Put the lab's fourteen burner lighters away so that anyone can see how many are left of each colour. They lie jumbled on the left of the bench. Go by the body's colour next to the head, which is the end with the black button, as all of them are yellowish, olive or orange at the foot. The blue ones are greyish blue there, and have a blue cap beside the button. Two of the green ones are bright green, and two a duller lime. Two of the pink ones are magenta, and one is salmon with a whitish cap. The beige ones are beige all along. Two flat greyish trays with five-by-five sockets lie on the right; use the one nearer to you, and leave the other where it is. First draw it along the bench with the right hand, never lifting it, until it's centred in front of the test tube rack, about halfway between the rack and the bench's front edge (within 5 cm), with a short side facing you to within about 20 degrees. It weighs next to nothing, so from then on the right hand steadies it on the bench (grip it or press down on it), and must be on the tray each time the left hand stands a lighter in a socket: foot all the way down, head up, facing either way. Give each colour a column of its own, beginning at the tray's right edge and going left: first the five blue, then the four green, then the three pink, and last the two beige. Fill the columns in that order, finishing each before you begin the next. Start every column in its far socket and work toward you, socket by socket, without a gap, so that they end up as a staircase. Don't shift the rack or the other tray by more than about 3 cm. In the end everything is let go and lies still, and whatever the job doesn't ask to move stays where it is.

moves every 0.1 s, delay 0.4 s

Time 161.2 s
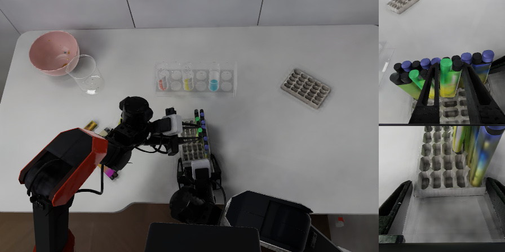C566 R496715319490536593599501510077 L500697330595528511507517402022

L498506500494500497490
L497506504491500497490
L497506504493500498490
L497506503495500498490
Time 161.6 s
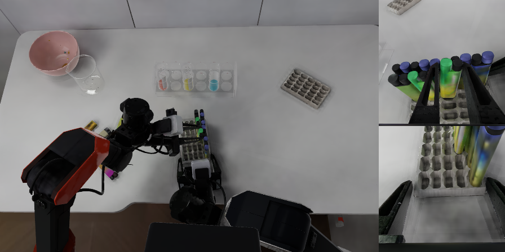C566 R496715319490536593599502510077 L500698330596526512508516402022

L497505503496500498490
L497504502497501499490
L498503501
L498503500
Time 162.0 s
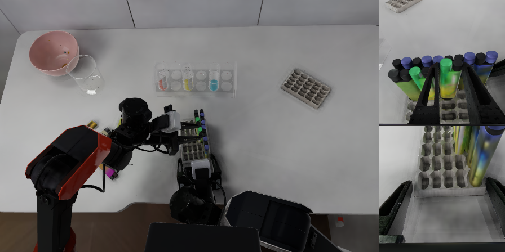C566 R496715319490536593599502510077 L500698331597523510509508401022

L499502499
L499502499
hold
hold
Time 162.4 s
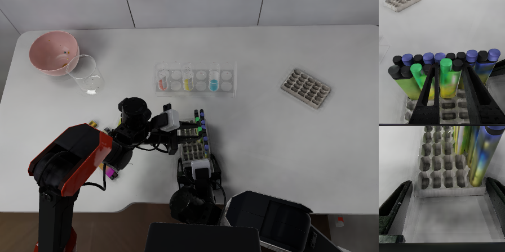C566 R496715319490536593599502510077 L500699331597522509508506400022

hold
hold
hold
hold
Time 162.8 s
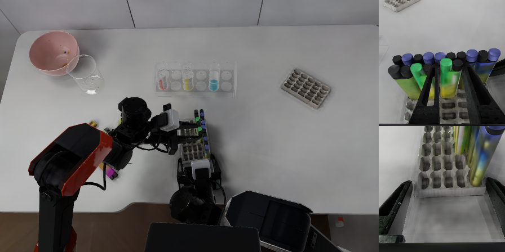C566 R496715319490536593599502510077 L500699331597522508507506400023

hold
hold
L500501500500500500514
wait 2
L500498501501499499492
L500497501501499499491
L500498501501500500494
hold
L500498501
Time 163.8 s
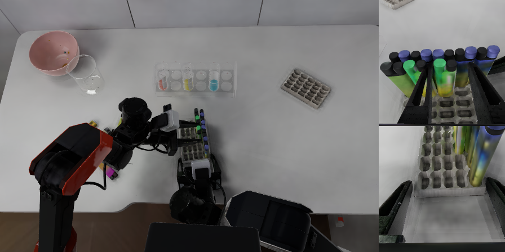C566 R496715319490536593599502510077 L499700331597522508507504400031

L500498501
L497497500
L494495500
L487492499
